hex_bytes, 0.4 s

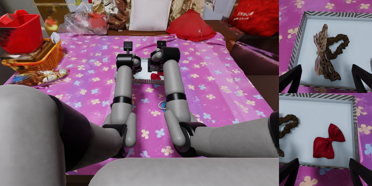R 99 434 602, 0 71 70, 100 1 -1, 75. L -57 444 633, 0 62 79, 100 1 0, 77. Base. Camera 556, 0 72 69, 100 1 0

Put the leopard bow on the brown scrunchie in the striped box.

done
